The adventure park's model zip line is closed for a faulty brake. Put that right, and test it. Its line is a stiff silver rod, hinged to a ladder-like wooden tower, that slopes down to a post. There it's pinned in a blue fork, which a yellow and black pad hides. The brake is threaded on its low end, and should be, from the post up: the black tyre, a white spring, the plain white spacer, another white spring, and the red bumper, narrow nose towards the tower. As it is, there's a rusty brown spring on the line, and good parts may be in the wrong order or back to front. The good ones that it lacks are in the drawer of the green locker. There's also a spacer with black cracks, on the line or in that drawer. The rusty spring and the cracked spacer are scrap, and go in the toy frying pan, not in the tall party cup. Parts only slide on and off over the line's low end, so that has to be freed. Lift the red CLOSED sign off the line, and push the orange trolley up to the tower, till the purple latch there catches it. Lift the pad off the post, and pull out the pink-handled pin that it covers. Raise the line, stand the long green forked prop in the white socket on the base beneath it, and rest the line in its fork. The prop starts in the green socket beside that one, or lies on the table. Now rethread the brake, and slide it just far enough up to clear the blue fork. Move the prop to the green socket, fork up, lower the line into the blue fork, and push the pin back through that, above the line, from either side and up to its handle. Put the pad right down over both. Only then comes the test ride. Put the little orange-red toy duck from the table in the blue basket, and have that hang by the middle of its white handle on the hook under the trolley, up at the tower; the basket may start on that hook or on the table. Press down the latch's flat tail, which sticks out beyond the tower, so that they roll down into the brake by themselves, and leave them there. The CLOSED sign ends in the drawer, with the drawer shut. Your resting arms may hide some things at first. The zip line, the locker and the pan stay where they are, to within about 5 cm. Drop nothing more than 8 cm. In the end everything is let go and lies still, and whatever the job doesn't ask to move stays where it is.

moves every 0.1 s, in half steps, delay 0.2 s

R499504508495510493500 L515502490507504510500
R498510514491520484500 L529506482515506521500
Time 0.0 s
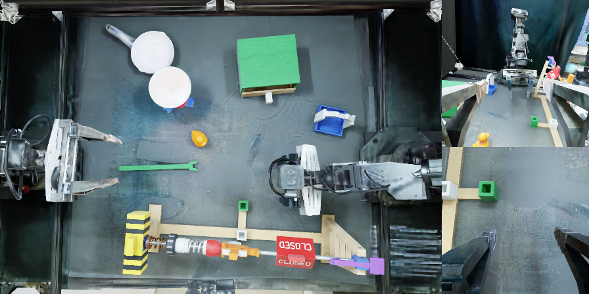C586 R524696246435576492499510600064 L447645258599490500502514599063

R493512539486546473493 L555508456533518540495
R487512565483568463493 L572508435549528556495
R488508597492588461491 L570514416562542567493
R493502618499600464494 L559516407568550569495
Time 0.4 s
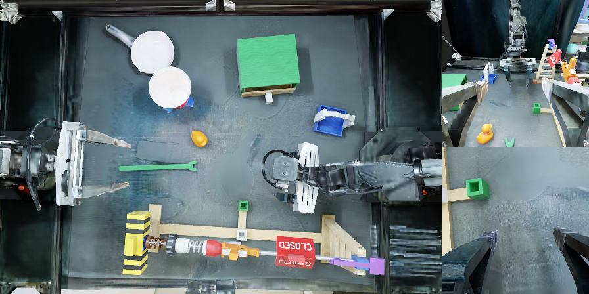C586 R526699249445584497520517597060 L453648254600508494505502600061

R496488633512606475492 L536512401564558570493
R496478640519608482495 L517506402562564567495
R497466634526598492493 L494498409559570563493
R500458628530590498500 L479492415557574560495
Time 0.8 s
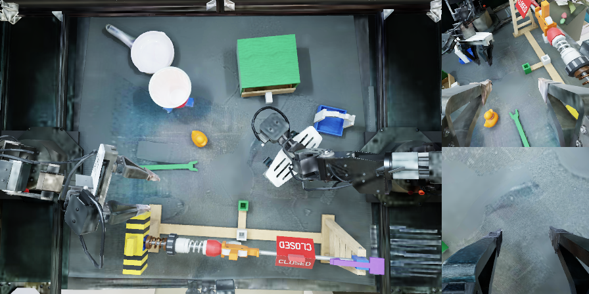C586 R526701267471593523576508565050 L462653240581555481540471587052

R500468610530570504500 L462482422552578559494
R498480597526554506500 L452474429549582559500
R495498569518530505500 L447466442542578553494
R495510548510512503500 L443462450535572549500
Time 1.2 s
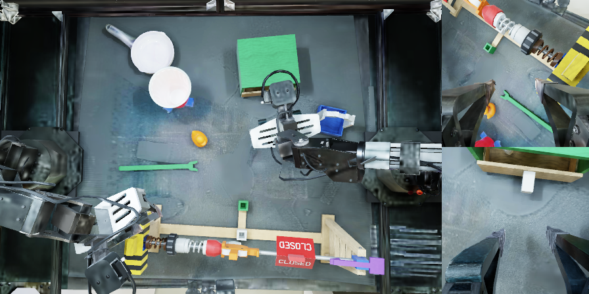C586 R526697288493587548599500515045 L457655226536591481588474540044

R492504527506504501500 L449472463525558539500
R494496516 L456484470519548531500
R495490511 L475502478509528516500
R494488509 L487512485501514504500
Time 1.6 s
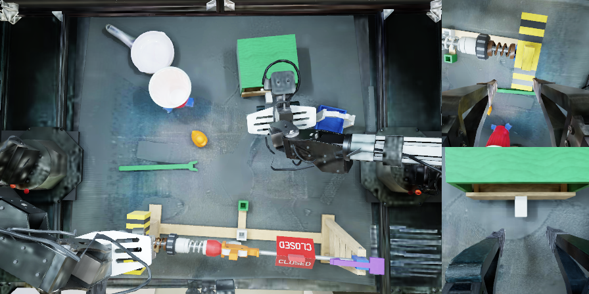C586 R526700292496586551600499510045 L450653220505599491600495505040

R494486509 L495506489497506500500
R496488508 L494500492
R496488508 L494494495
R499492506 L493492493
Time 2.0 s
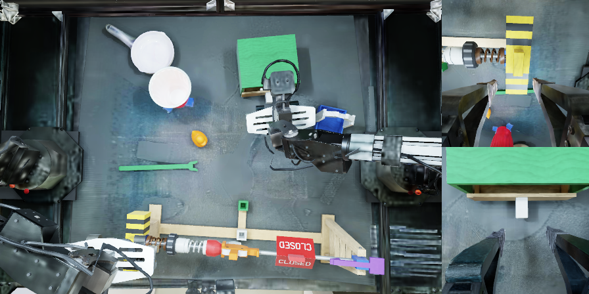C586 R526700293496585552600499510045 L449656218499600494600500498040

R498494504 L493492493
R498494501 L494492495
R498494501 L492492496
R498496501 L493492497
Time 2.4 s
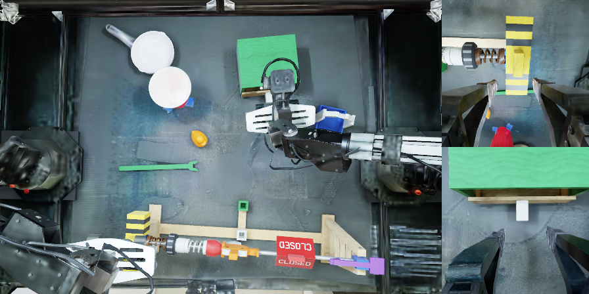C586 R525699294496585552600499509045 L448656218499600493600501497040

R500496500 L496492498
L497494500
hold
hold
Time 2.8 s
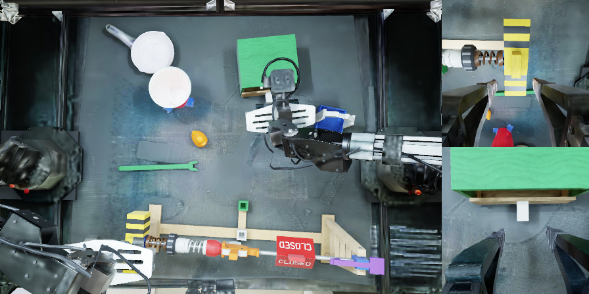C586 R525699294495585552600500509045 L448655217499600493600500496040

hold
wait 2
R500516510 L502520496
R495530521 L501538492
R497542527 L500550493
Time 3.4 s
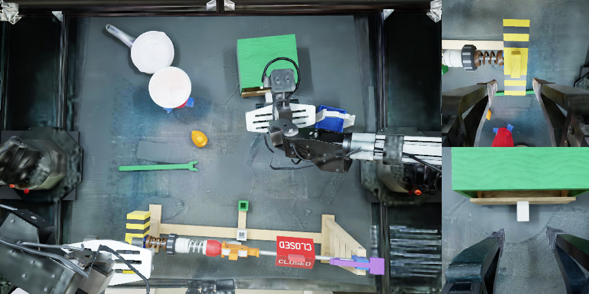C586 R525699294495585553600500509045 L448656217499600493600500496040

R501550526500500497500 L500552493
R502546520 L502546496
R504544517 L502538496
R507534510 L503526498
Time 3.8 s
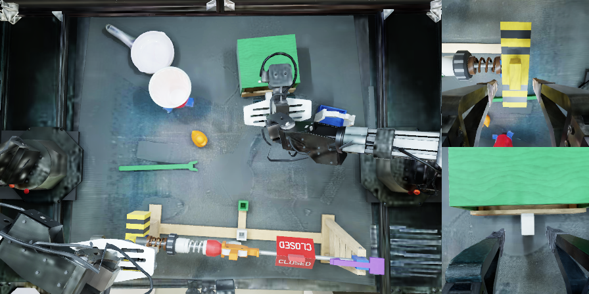C586 R523704299494584553600502508045 L447663216500600492600500495040

R510524503 L502516499
R509518499498500497460 L503510500501500502460
R508516497498500497460 L503508500501500502460
R509516496499500496470 L502508499500500500474
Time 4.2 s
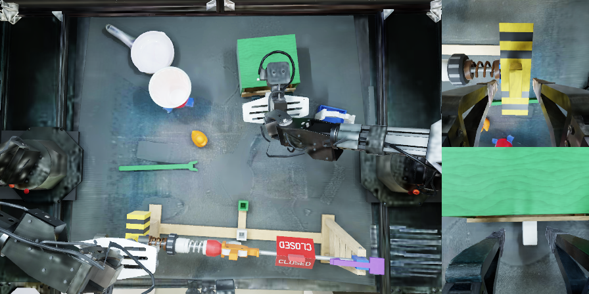C586 R523706300493584553600502509031 L447666216500600492600499495026

R507514495499500496485 L502508499501500502487
R507512495499500496485 L501508502501500502488
R508512497498500497485 L500508500501500502488
R508512497 L501508502
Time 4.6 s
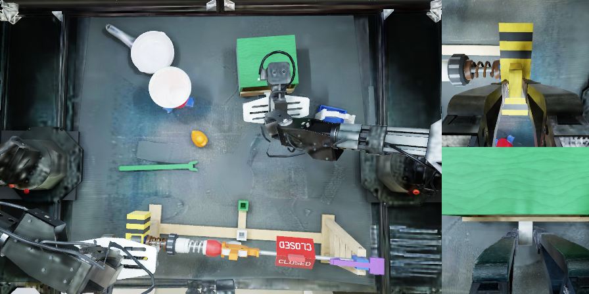C586 R523706300493584553600503508016 L447666216500600492600499495013

R508512497 L503506500
R507514495 L501508502
R508514497 L500506500
R507514495 L501506502
R508512497 L501506502
R507514495 L503506500
R508514497 L501506502
R507514495 L501506502
R508514497 L501506502
R505512497 L501506502
R505512497 L501506502
R508512497 L500506500
R507514495 L503506500
R508514497 L501506502
R508514497 L501506502
R507512495 L501506502
R509514479 L501492502
R507514458 L501476502
R509512437 L503452500
R512512423 L504428499
R511512419 L495406496
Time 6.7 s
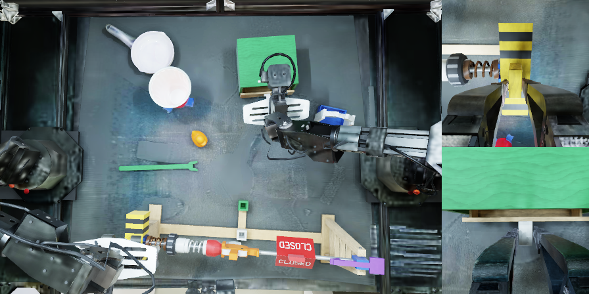C586 R524706297494584554600503507016 L447664216499600493600501495013

R510510417 L487390495
R512512416497498495490 L438420485
R512512416497498495490 L391454477
R511510429 L371502473
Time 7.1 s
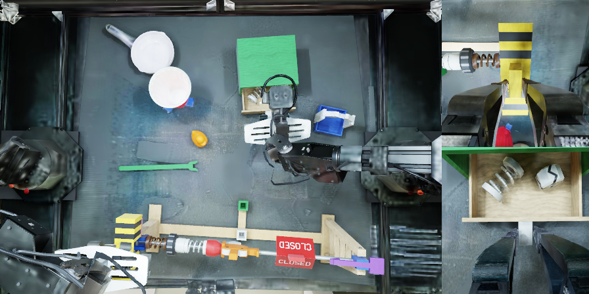C586 R524706285494584554600502507016 L444650215498600494600502496013

R511510443 L376544477
R510508466 L424590490
R509508481 L464620498
R509508489498498497518 L492638506
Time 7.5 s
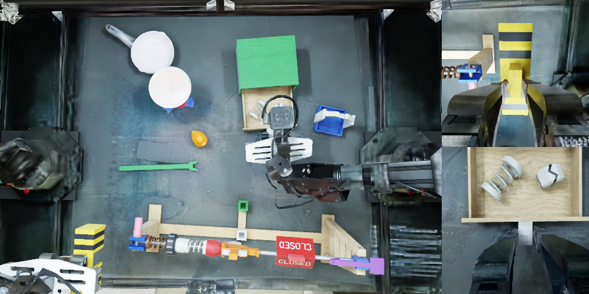C586 R525707276495584553600502508016 L423656210499600492600501493013

R509508491499498498518 L499642506
R506506491499498498515 L501634504
R505502494 L502628503
R502502496 L503600500
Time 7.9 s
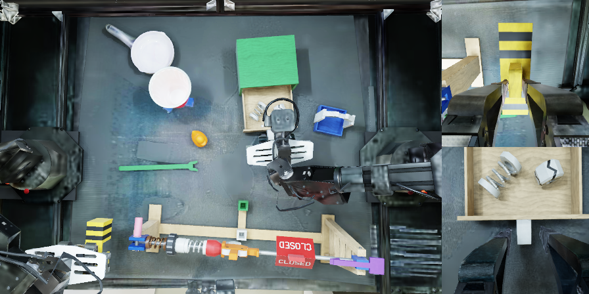C586 R526708275495585553600501508032 L422681211500600492600500495013

L502576503
L500550503
L501536502
L501520502
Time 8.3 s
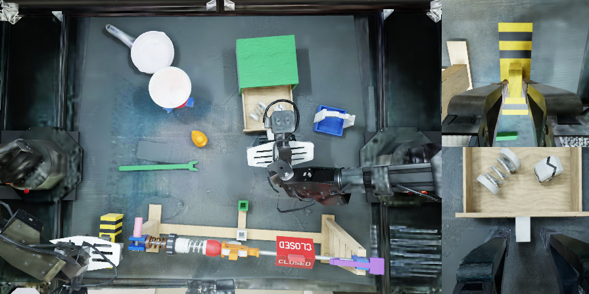C586 R526708274495585553600501508033 L422695211500600492600500495013

L501508502
L501502502499498498516
L504500502499498498516
L501498502500498500513
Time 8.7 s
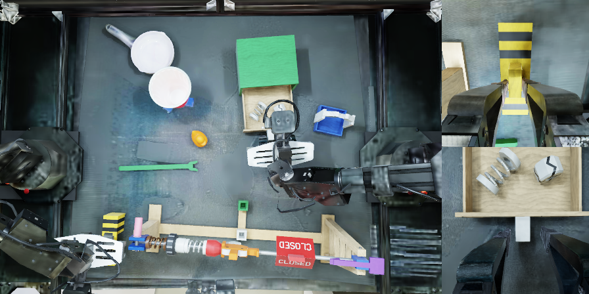C586 R526708274495585553600501508033 L422698211500600492600500495014

L503498500
hold
hold
L503498500
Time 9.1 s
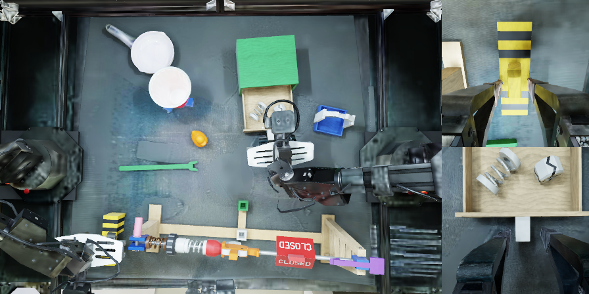C586 R526708274495585553600501508033 L422698211500600492600500495027

L502498499
L503498500
L504498499
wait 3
R502474499 L502474499
R502448499 L502448499
R494394492497498500500 L510422527
R487356482494496499500 L520406557
R476354441488478489500 L536428597
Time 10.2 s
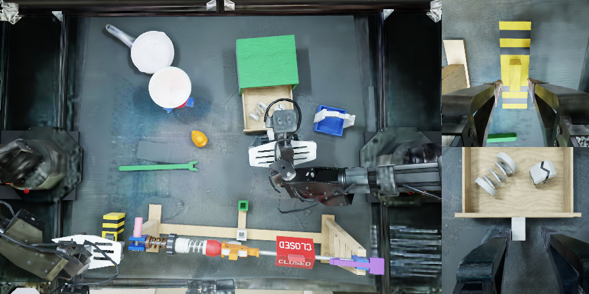C586 R527701274497585553599498510033 L422692212499600493600500495027

R465368405479462478500 L544454625
R465390371472444471500 L556474634500492497500
R469402355466438470500 L563482634502482496500
R482412349464432469500 L582490623504464492500
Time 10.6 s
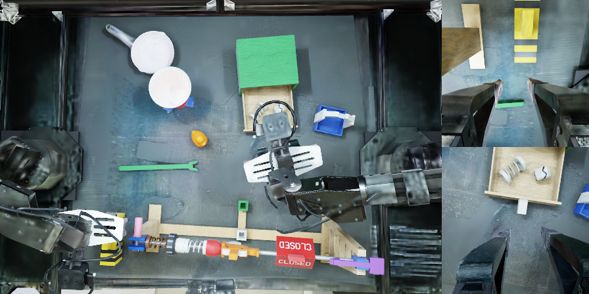C586 R523678262498590543594487532033 L430682232500600493600500496027

R492414349462426470500 L598496614506448491500
R506410349462422473500 L618506595509432489500
R515406352460418474500 L630512580510418486500
R526408364462416478500 L642514569508410480500
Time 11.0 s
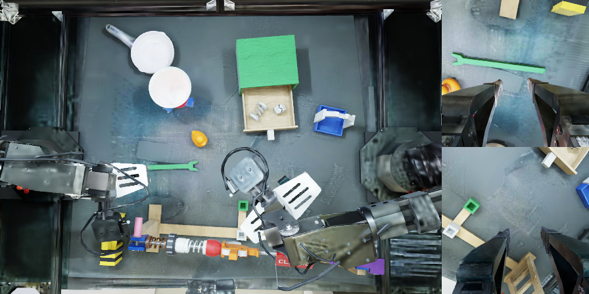C586 R522665240501597525570481569033 L443681251506600497598495521027

R534410375463418482500 L648514567505404477500
R533434401469432488500 L651514568502402472505
R532458421474444491500 L651514568500402468505
R519492455484468494500 L653512568496404463500
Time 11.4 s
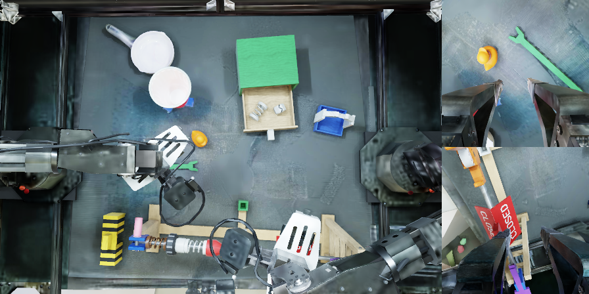C586 R528650216509600505519494598033 L470684265517598508562483577029

R508514477490486500500 L653510568495406462500
R500516490494496502500 L652506569491406460500
R500506493 L653504568489408456500
R501494494 L644502565488416455500
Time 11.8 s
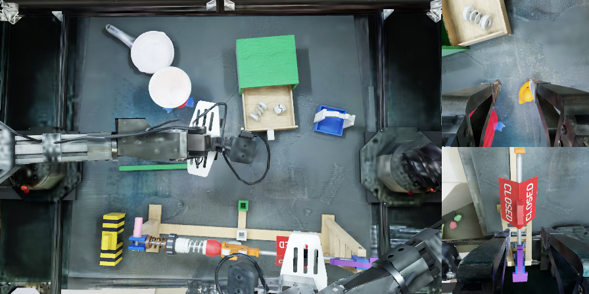C586 R530651211511599501506499600033 L496688277529594519501480598032

R501490494 L633500560486424456500
R501492494 L610504552489442464500
R501490494 L593508545494458470500
R500492497 L562508532496478481500
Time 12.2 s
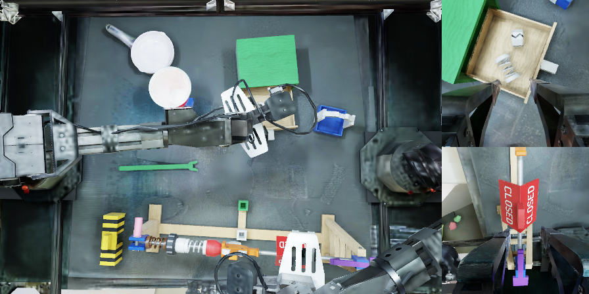C586 R530652211511599500506499600033 L518692287539588528450495586032

R502492499 L539508521500494490500
R502494499 L522496511503500493500
L512486504503500493500
L510476500503502493500
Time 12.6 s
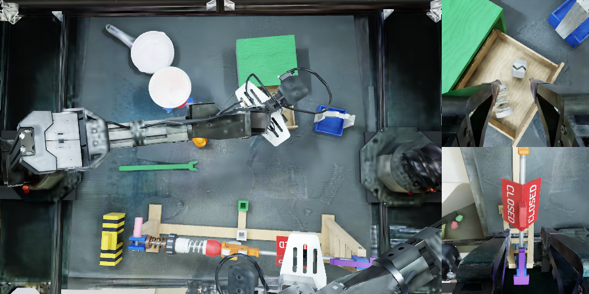C586 R530651210510599499505501600033 L526698291541586530441500581032

L507476500
L504474499
L504474499
L504478502
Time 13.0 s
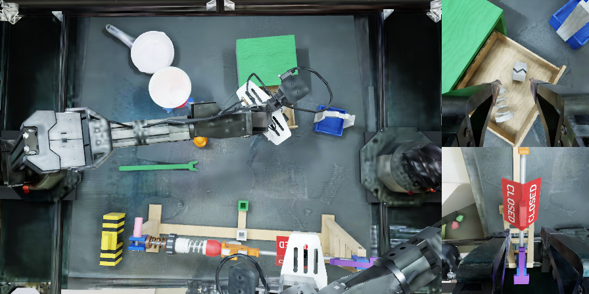C586 R530651210510599499505501600033 L526698291541586530441500581032

L504478499
L501482502
L502482499
L502486499
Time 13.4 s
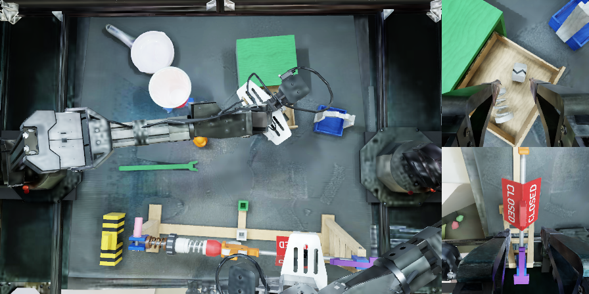C586 R530651210510599499505501600033 L526697292542586530441500581032

L500494500
hold
hold
hold
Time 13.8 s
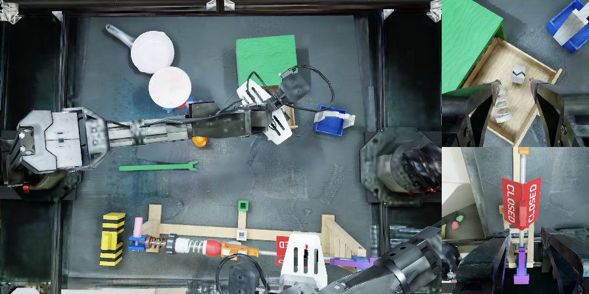C586 R530651210510599499505501600033 L527695292543585530442501581032

L500504497
R500518500 L503520500500500500507
R500538497 L508536501500500500507
R502546499 L512554506
R502548499 L512574506
R503540498 L514574512
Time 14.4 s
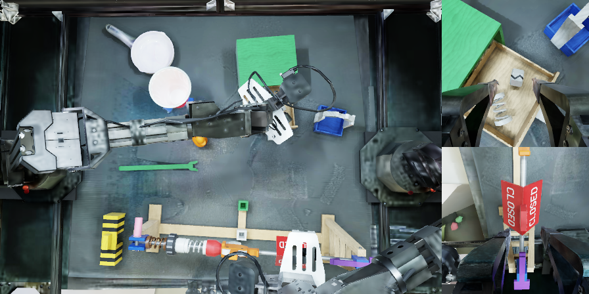C586 R530656210510599499506501600033 L528696292545584531443501582038

R505534497 L518564512
R503520498 L516552516
R502510496 L513550515
R502502499500500500468 L508538511
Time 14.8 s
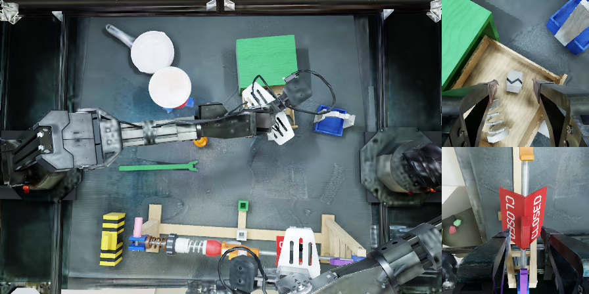C586 R531662210510599499506501600033 L531704293545584530443501582038

R500500497500500500468 L503528508
R500498497500500500481 L501522504
R502498499500500500494 L500524503
R502500499500500500494 L500524503
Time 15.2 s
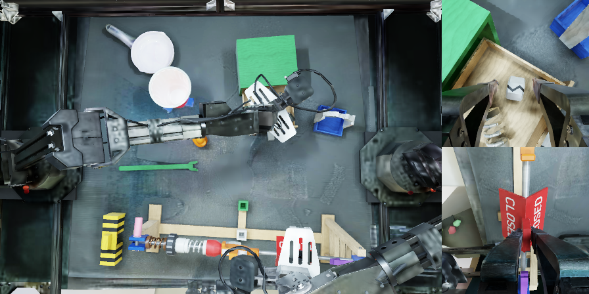C586 R531662210510599499506501600008 L532706294545584530443501582038

R500498500500500500494 L499524506
L498518504500500503461
L498508501498500501461
L500504500498500501475
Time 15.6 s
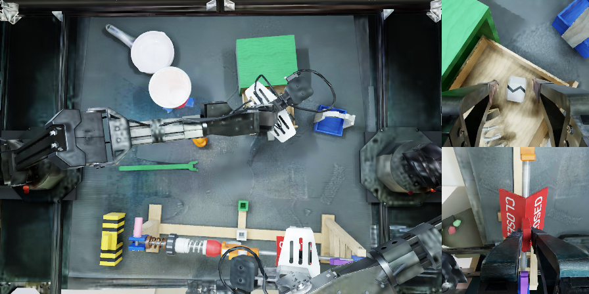C586 R531662210510599499506501600008 L532709294544585530442500582025

L500502500500500500482
L500502500500500500482
L499502498501500502482
L499502498
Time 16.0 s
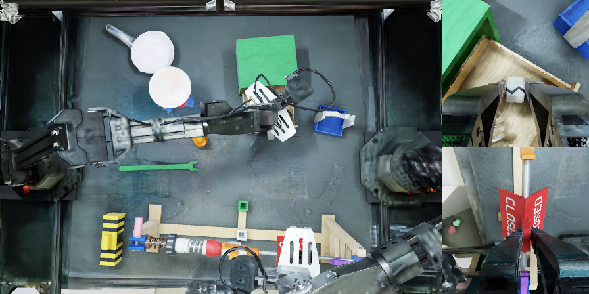C586 R531662210510599499506501600008 L532709294544585530442501582019

L498504501
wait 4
R500480500 L494478495
R500458500 L489452491
R500438517 L477402485
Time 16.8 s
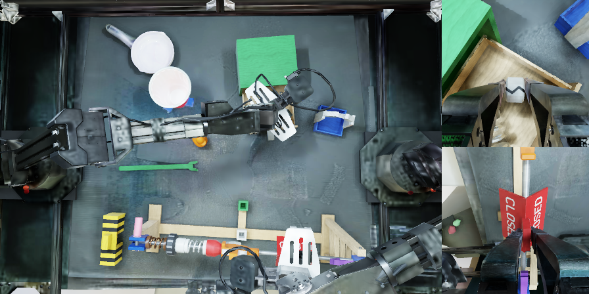C586 R531661210510599499505501600008 L532709295543585531442500582019

R503428535 L473352480
R504450583 L450336489499510496490
R504474624 L427348500499516496490
R505506646501506502494 L398398535499522498490
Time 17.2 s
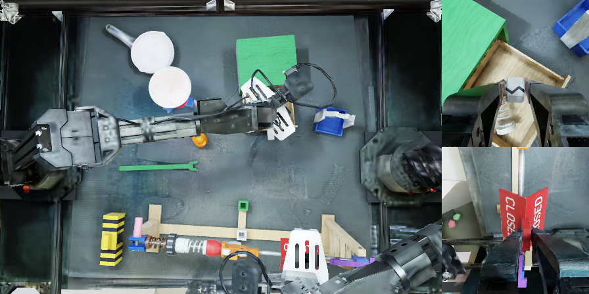C586 R532651214511599498502501600008 L527693293542586530443499582019

R510528650503506500494 L375442566498524501490
R511568627504504502494 L367476586497526502490
R513596608503504505494 L364494589496526501490
R510622581502504506494 L367498582496528498490
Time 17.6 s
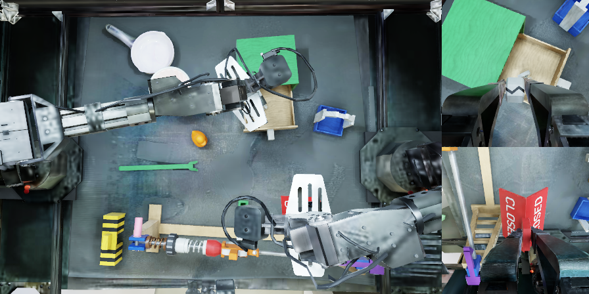C586 R532652235509600498504501600008 L511681299544587524456498590019

R512634565500504507494 L368502576496528498490
R512642555500502507494 L368502576496528498490
R512644552501502509494 L369506575496528498490
R512636541502502506494 L368508576495526496490
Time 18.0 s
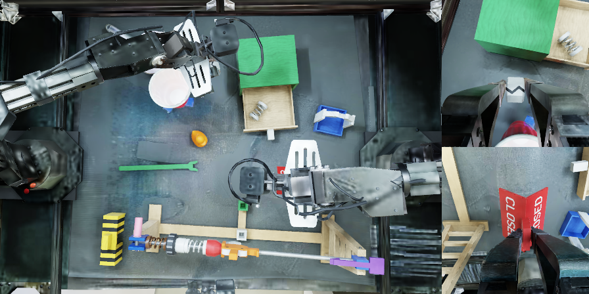C586 R534675249503600498504501600008 L484682317546588513478497597019

R510630527 L370508572495526496490
R509606516 L376526570495526496490
R508586511 L382542566495524496490
R510564510 L418584540493516497490
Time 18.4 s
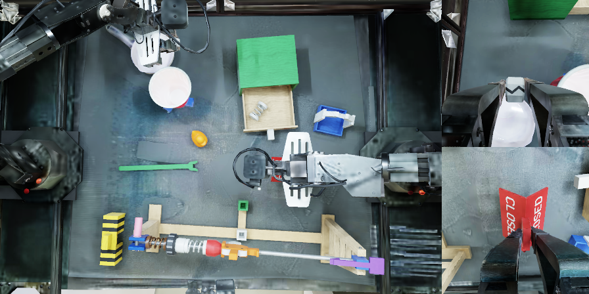C586 R534695254498600499504501600008 L462684332548588505497496600019

R511550509 L454624515492506499490
R511534509501502494494 L487624495492502499490
R511524509501502494494 L496608491493500500490
R513518508501502494516 L496578491494498499490
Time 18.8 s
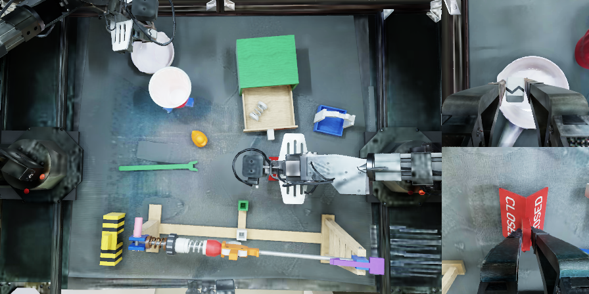C586 R534701254497600499504501600008 L451697338549587500506497600019

R513518508501502494516 L497558492
R511516509501504494512 L496538491496496501490
R509512506 L496524491494496502490
R505506504 L496514491496498501514
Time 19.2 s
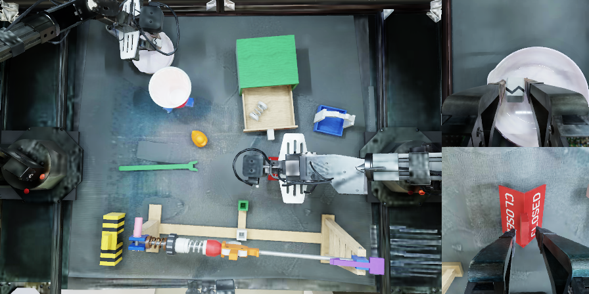C586 R535703254498600499504501600022 L451709338549587499506497600019

R504504502 L495512489496498501511
R503504500 L495512489496498501509
L496512488494498499500
L497510492
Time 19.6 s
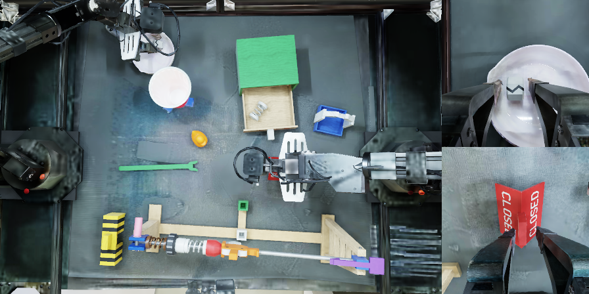C586 R535704255500600500505500600022 L451710338549587499506498600029

L499506496
L497504500
hold
hold
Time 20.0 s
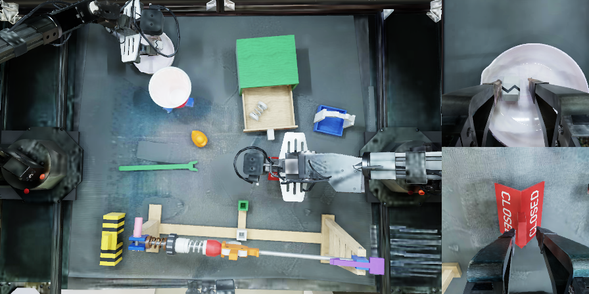C586 R535704255500600500506500600022 L451711337549587498505499600029

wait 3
R500478500 L496476498
R500456500 L493452500
R497408500 L486400500
R490366500 L482352505506500498500
R471350486500500507500 L478342479521512502500
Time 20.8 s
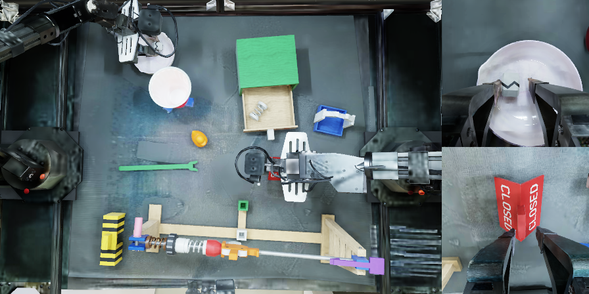C586 R537700255502600500506500600022 L449708336548587496506502600029

R454350473500500510500 L471352449533522506500
R423378447500498514488 L475398405549534510505
R400400428500496517488 L478438371555542515505
R383426414498494518489 L481468355558548520506
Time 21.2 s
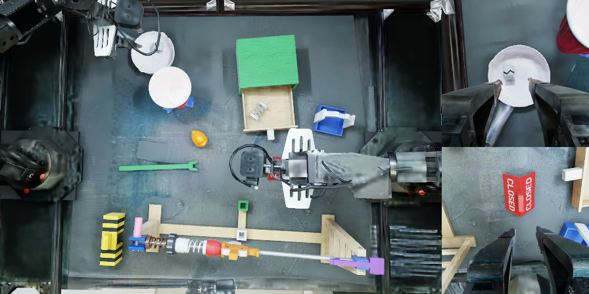C586 R530675252499600500508500600017 L443683328545589505516486598030

R377440413500496517500 L477480352558550523500
R375444410501498519494 L476484355556552527505
R377442408501496519500 L475486356555552530500
R383446407501496519500 L476488358554552535505
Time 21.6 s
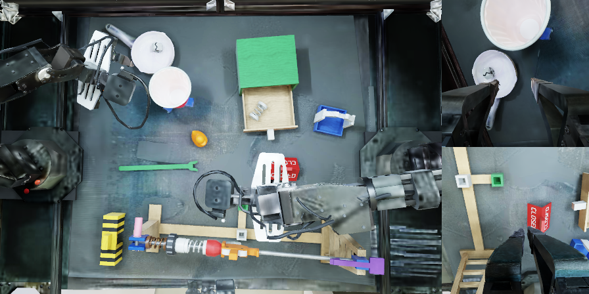C586 R510665238490599500507500600000 L439678302536590523546461580037

R389450405499498520500 L476488358554552538500
R428472401499498516500 L474486362552552542505
R466492404500496510500 L474486362551550545500
R492498423499496506500 L476484362548548547505
